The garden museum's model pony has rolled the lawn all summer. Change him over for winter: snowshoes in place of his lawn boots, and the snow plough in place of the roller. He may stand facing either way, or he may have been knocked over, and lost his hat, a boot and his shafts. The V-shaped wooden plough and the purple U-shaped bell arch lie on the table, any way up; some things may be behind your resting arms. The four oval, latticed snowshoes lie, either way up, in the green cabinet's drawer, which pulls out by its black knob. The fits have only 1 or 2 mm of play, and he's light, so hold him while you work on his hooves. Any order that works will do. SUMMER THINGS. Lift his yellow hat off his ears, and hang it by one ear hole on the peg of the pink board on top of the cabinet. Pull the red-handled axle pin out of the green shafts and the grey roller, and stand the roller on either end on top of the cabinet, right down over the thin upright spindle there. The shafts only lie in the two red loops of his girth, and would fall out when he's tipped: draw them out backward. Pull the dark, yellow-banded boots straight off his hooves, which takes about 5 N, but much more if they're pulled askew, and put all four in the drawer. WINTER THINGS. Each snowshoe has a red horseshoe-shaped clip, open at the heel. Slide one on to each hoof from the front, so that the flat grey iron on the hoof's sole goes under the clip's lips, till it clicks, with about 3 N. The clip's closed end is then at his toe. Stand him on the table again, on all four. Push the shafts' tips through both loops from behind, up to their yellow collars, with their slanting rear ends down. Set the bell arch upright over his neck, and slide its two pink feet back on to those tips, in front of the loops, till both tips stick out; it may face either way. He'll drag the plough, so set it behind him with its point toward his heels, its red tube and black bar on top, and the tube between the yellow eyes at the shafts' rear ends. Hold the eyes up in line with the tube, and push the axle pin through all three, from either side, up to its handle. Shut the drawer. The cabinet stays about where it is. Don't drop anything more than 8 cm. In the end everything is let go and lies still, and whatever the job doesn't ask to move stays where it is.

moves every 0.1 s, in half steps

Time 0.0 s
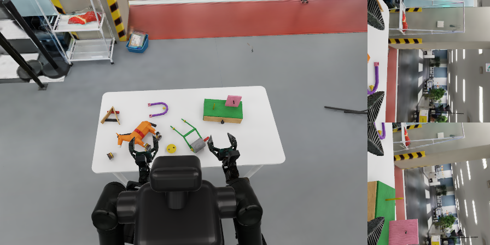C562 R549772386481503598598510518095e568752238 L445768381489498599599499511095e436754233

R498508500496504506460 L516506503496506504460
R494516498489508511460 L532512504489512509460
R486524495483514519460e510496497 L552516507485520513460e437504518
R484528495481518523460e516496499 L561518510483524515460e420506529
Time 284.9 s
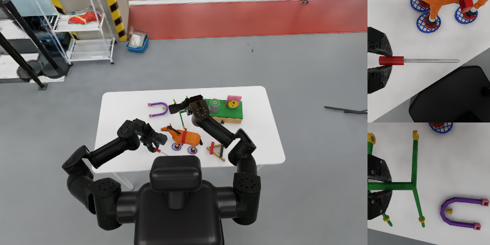C562 R506787427488593536471462588014e565733337 L461801367519598490453500412015e389731312

R500494502 L502490504
R500496502 L502492502
L502492502
L502494502
L500494502
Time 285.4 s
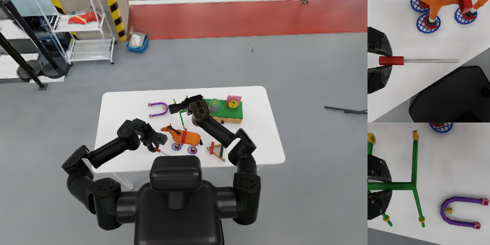C562 R506787427488593536471462588014e565733337 L461800367519598490453500412015e389731312

L500494502
L500496502
hold
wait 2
R517492489502492502490
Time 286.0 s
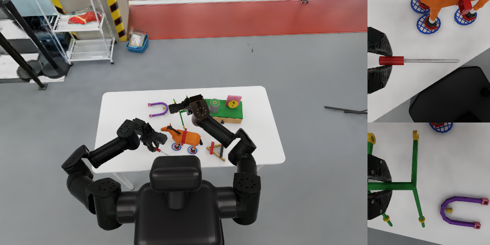C562 R506786427487592536470462588014e567733336 L461800367519598490453500412015e389730312

R535486480502484504490
R558484474504478504490
R560480468506474504490
R550484473506480504490
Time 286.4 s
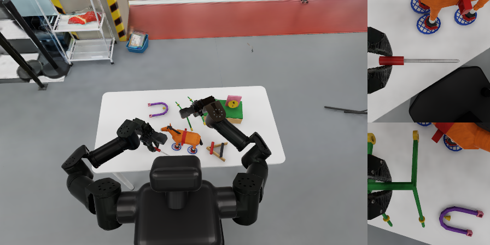C562 R516783421479591536459459581014e582733331 L461800367519598490453500412015e389730312

R550484473506480504490
R552482467506476504490
R560482472504478504490
R558480472504476504490
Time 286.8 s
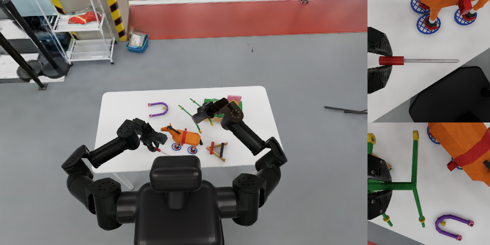C562 R526779415470589534447454572014e596729323 L461800367519598490453500412015e389730312

R560480470506474504490
R560482472506478504490
R556484465506478504490
R557484459506474506490
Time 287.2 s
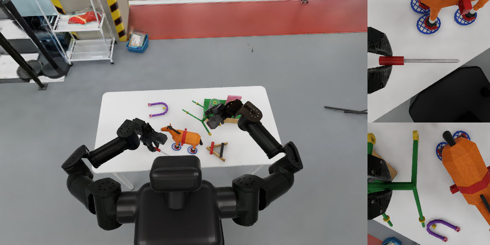C562 R536775408460586531437449559014e607723316 L461800367519598490453500412015e389730312

R550488465504478504490
R541492458504478504490
R528494440504472506490
R527498452504478502490
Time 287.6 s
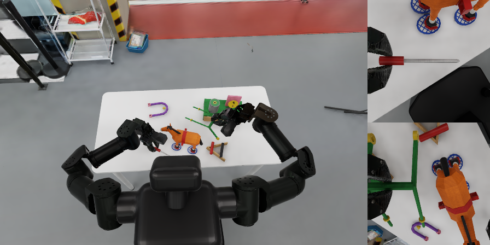C562 R543772398451583526430445545014e615717309 L461800367519598490453500412015e389730312

R515502449504480502490
R502504434504476506490
R504506434502476504490
R502510434504476504490
